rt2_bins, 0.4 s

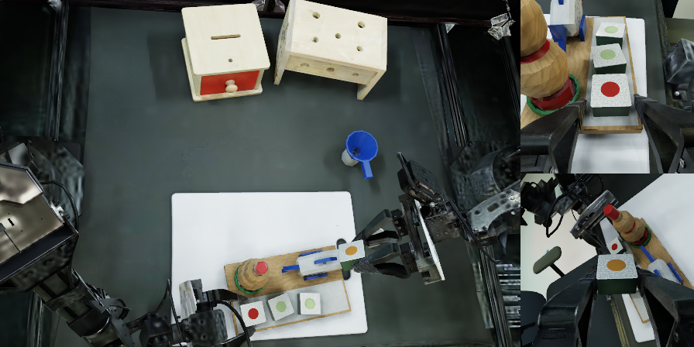R -159 -63 217, -15 83 -54, 79 -23 -57, 36. L -231 84 38, 15 -92 -36, -99 -16 0, 46. Camera -252 200 863, 32 -18 -93, -6 -98 17

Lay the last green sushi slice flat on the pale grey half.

0 110 122 93 117 76 146 153 124 155 138 128 128 128 69
